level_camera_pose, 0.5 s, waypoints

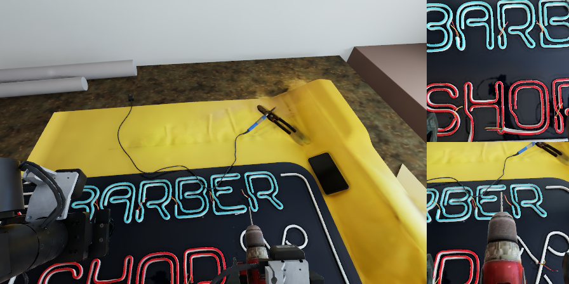R 89 433 87, -6 51 86, 100 1 6, 98. L -238 395 137, -5 88 47, 100 2 8, 98. Camera 706, 0 76 65, 100 0 0
R522608272494551586600501506098 L441599284495588547600502508098

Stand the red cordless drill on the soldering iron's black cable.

R522609271497546589600499503098
